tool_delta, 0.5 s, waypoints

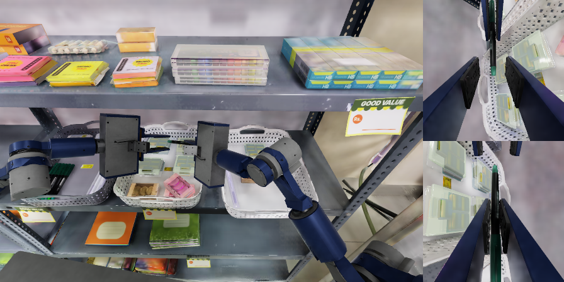R -69 420 455, -51 45 73, 8 -83 56, 9. L -143 406 448, 69 45 57, -9 83 -55, 31. Base. Head 10 42. Camera 552, 0 67 75, 100 0 0

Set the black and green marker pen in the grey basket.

R500500500500500500491 L503503539500500500498 B500500500 E500499
